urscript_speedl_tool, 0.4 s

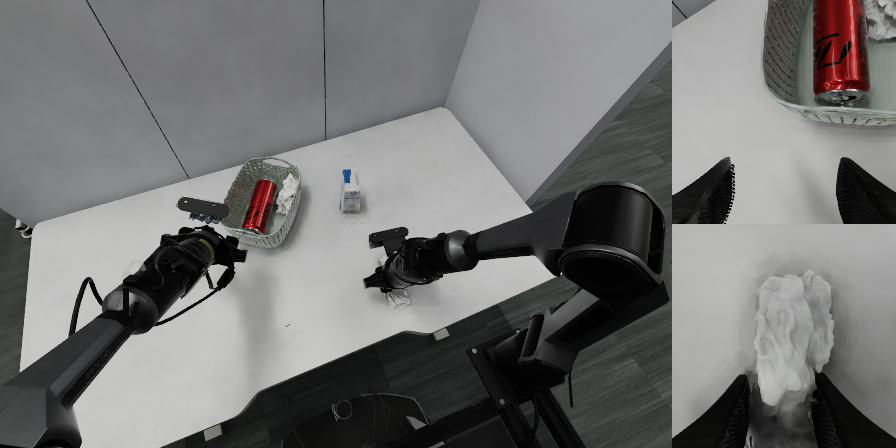R 122 700 260, -7 97 21, 96 1 27, 32. L -241 576 294, -13 80 59, 96 24 -11, 55. Camera 717, 0 87 50, 100 0 0

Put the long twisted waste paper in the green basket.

speedl(in_tool([0.027, 0.001, -0.115, 0.00, 0.00, 0.00]), a=5) # right
rq_move(180) # right
speedl(in_tool([0.000, 0.000, 0.000, 0.00, 0.00, 0.00]), a=5) # left
rq_move(113) # left
